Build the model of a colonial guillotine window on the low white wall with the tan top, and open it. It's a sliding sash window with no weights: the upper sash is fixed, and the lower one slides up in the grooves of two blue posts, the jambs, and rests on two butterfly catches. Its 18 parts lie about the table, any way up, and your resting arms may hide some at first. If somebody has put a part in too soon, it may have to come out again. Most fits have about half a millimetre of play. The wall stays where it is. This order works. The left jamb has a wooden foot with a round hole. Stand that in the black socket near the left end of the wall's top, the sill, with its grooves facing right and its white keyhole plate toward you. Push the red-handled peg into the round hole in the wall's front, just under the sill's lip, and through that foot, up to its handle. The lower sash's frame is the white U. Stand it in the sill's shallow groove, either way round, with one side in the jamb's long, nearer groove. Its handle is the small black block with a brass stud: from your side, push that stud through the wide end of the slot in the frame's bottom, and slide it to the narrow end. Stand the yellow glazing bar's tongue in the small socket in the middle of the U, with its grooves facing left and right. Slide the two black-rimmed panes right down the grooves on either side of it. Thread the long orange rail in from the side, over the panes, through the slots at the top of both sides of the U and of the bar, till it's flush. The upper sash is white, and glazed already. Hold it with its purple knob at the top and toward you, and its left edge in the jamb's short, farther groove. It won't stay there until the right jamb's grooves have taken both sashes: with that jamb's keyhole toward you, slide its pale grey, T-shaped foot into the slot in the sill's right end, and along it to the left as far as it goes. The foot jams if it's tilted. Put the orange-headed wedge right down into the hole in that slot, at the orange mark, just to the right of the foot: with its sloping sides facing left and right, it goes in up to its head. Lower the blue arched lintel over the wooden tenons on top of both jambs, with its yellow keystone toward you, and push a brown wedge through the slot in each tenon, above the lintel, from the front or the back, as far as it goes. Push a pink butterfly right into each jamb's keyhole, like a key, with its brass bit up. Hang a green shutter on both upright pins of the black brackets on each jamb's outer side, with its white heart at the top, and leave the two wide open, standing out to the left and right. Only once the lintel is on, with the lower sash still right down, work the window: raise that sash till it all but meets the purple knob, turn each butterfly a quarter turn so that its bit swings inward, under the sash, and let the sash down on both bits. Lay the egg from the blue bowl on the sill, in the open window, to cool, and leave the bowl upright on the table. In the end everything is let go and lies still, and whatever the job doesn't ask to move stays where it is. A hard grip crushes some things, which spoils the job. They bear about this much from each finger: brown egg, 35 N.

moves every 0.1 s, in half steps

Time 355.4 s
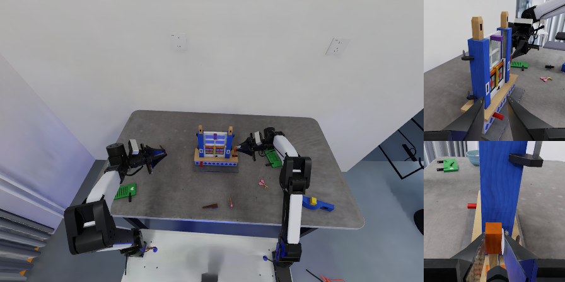C550 R533686391405530504504499600016 L450662366589515543544500410022

R494504506499498512490
R496500504498498508490
R498498500498498506490
R498496498
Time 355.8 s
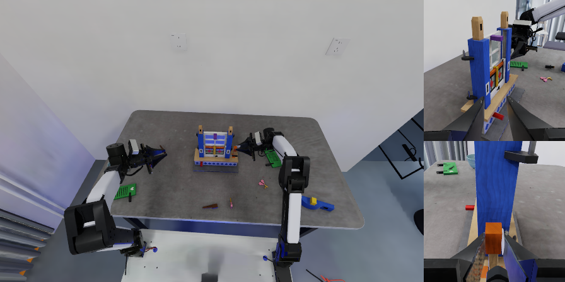C550 R533686392404527504503498600016 L450662366589515543544500410022

R498498498
R498498496
R496496496
R498498498
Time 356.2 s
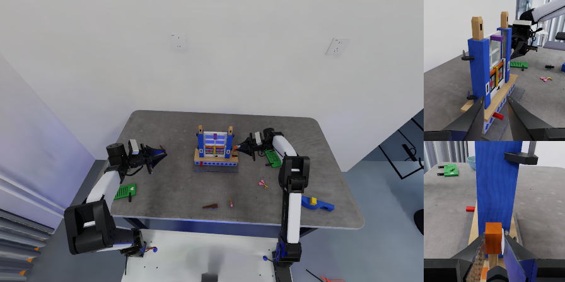C550 R533686392403526503503499600016 L450662366589515543544500410022

hold
hold
hold
hold
R498504498
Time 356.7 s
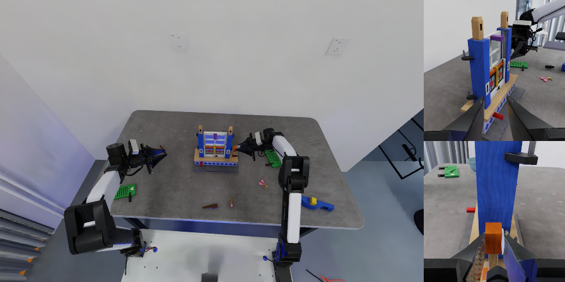C550 R532686392403525503503499600016 L450662366589515543544500410022

R498506498498500498490
R498506498
hold
R500508500
R500510500
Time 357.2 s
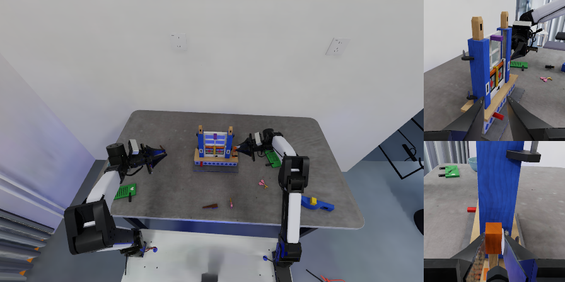C550 R532686391403525503503500600016 L450662366589515543544500410022

R500512502
R500514502
R500514502
R500514504
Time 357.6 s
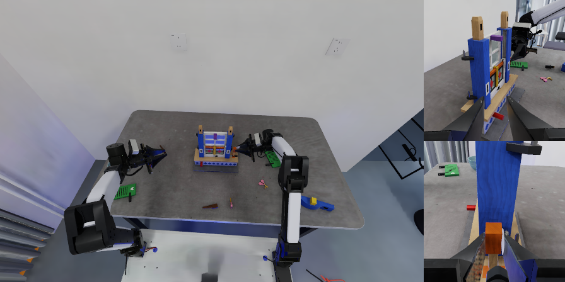C550 R532688392403525503503499600016 L450662366589515543544500410022

R500512506
R500512506
R500510504
R502510502
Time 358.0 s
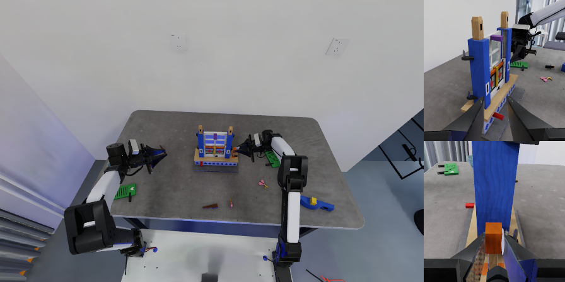C550 R532690392403525503503500600016 L450662366589515543544500410022

R502512502
R502514500
R502512500
R502508502
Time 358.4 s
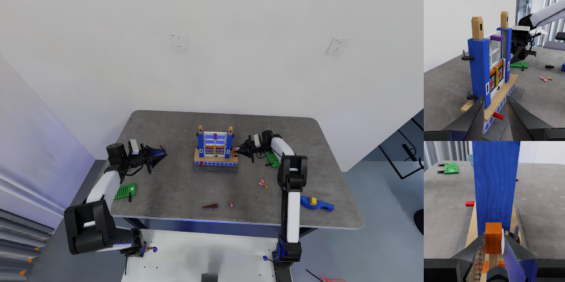C550 R532691392403525502503500600016 L450662366589515543544500410022

R502504502
R502504502
hold
hold
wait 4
